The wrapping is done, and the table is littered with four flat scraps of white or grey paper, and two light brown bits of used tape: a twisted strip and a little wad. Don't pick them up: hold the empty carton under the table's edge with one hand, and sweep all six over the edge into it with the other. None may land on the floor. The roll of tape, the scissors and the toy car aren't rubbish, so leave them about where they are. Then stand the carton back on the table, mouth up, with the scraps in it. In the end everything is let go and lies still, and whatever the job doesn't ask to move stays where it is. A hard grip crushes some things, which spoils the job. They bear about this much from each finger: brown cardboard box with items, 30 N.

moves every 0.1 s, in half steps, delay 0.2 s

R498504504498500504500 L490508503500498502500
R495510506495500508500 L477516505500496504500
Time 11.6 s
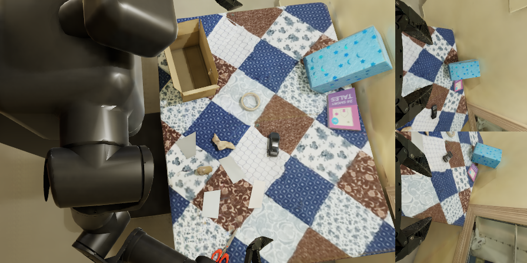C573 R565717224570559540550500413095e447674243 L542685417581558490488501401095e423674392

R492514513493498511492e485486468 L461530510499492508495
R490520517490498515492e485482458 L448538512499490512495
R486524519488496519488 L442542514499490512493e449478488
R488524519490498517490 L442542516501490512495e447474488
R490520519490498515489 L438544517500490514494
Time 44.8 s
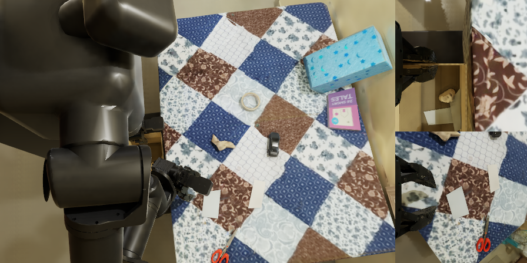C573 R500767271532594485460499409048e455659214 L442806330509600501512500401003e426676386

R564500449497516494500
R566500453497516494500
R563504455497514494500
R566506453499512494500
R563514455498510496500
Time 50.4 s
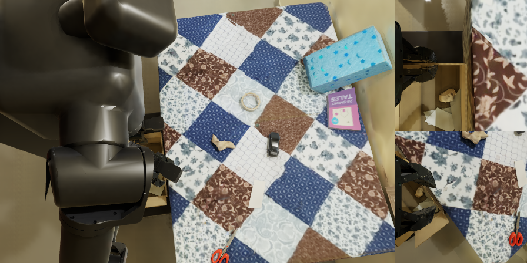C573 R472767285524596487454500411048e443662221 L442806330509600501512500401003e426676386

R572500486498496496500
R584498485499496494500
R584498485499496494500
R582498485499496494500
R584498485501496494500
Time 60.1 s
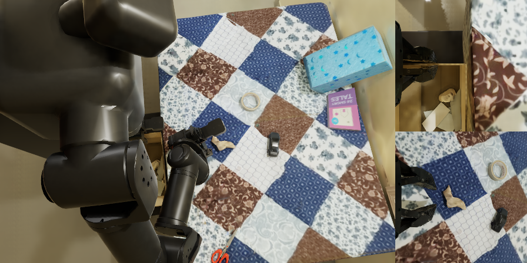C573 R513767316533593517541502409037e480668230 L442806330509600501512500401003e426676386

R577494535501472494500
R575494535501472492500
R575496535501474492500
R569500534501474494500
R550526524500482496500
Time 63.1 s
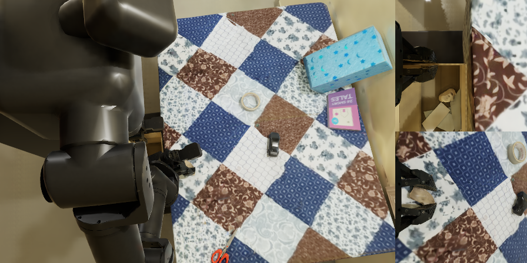C573 R495779298541591511529499404032e466666223 L442806330509600501512500401003e426676386

R451502490500514502500
R453502493500514502500
R452502495500512504500
R452504495499512506500
R454502497501512510500e469498505
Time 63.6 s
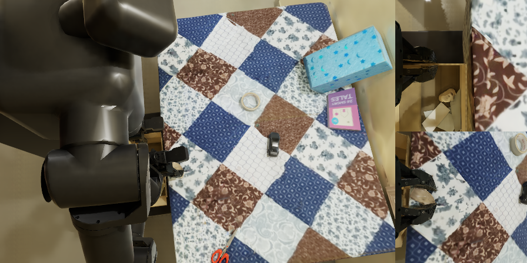C573 R484778296541591507517500401032e458666223 L442806330509600501512500401003e426676386

R454502497501512512500
R458500497499512512500
R458500501499512512500
R461500504501510512500
R462500502501510512500
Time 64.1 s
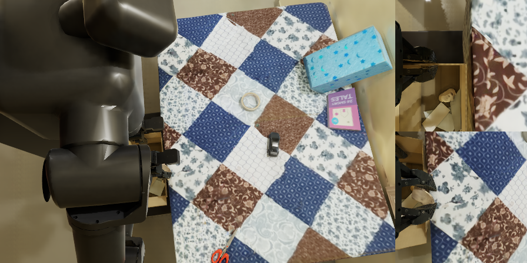C573 R472779294534594502508499400032e452666223 L442806330509600501512500401003e426676386

R478480502501506508500
R489462505
R508440501
R516424500
R514450502
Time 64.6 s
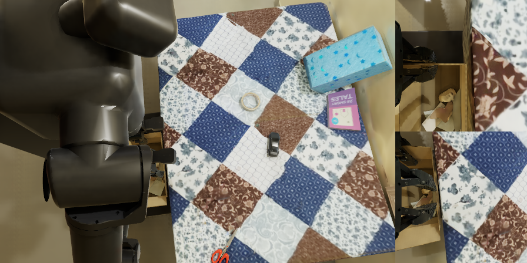C573 R466774294527596500503500400032e450665222 L442806330509600501512500401003e426676386

R508484501
hold
hold
hold
hold
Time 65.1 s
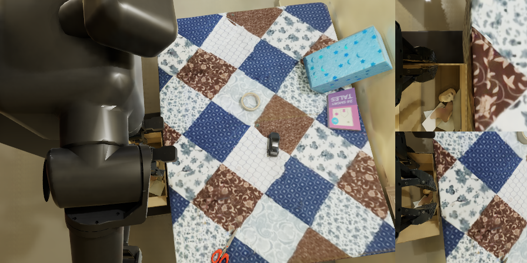C573 R468766294527596501503500400032e452662218 L442806330509600501512500401003e426676387

R513496493 L499478508500500502498
R522492484 L498456516
R535488476 L498440520498500502498
R537486472 L494432519
R539486472 L494428521498498504498
R526490481 L495452509
R528490481 L497452512
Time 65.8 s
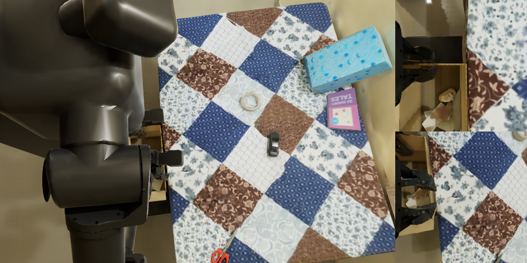C573 R473764290527596501503500400032e455659214 L441794336508600502512501401003e423672398

R531488477 L496440520e477472540
R542486470 L493430525500500504498e477466548
R526490481 L494454513
R526490481 L498456516
R529488479 L497442526
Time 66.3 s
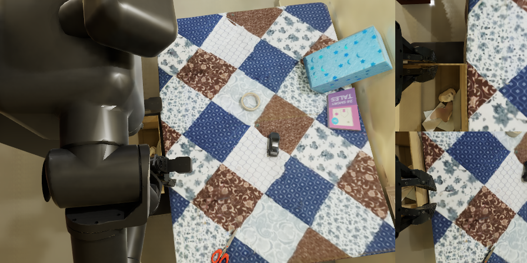C573 R480761284527596501503500400032e459655209 L441780341506600501512501401003e420666409

R542486470 L496432532498500502498
R528490481 L496454516
R528490481 L498456518500500502498
R529488479 L497444526500500504498
R540486470 L498434534
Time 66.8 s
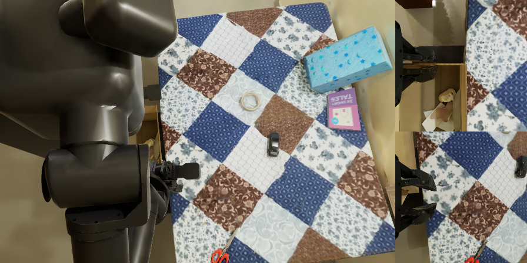C573 R486758280527596501503500400032e462650205 L441768347504600501513500401003e419660419

R528490481 L500456522e491468529
R531488477 L512460521e493472525
R537484474 L525452529
R542484470 L529456529500500496498
R546482469 L544476521501500494498
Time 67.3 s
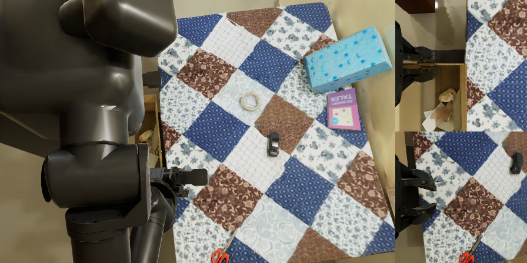C573 R492755274526597501503500400032e466645202 L442756354503600501512500401003e419653427

R548480463 L557492516501500492498
R561476455 L577500517501500488498
R561476455 L577502515499500488498
R542484470 L577502513499500490498
R519494488 L577504515501500490498e511512495
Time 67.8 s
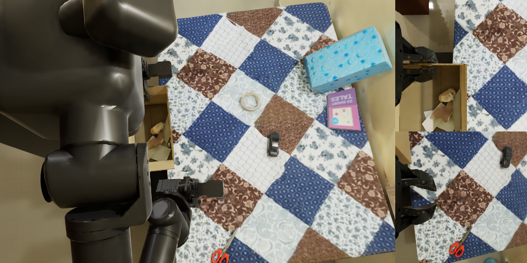C573 R503751266526597501503501400032e471637198 L454752359509600501512500401003e423650431

L579504515501500488498e509514491
L575504514501498488498
L573506514501500490498
L577506513501500490498
L575506514501500490498
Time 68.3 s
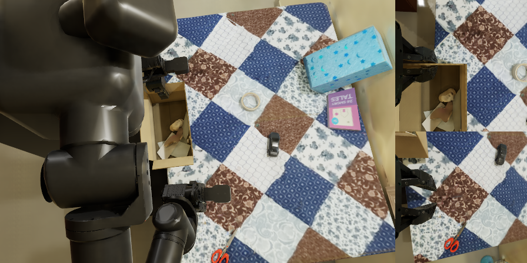C573 R507750263527596501503500400032e472634196 L472753362517598502512500401003e427653431

L565504511501500490498
L549504510501500492498
L534514504
L524522503
L518522502500498498498e496514485
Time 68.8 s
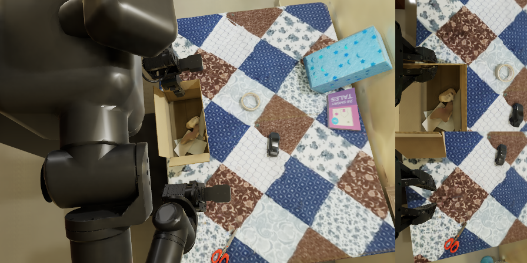C573 R507750263527596501503500400032e472634196 L487755365524597503512500401003e431656430

L516518502e493512487
L508516501
L506512501500500498498
L506510501
L502512498
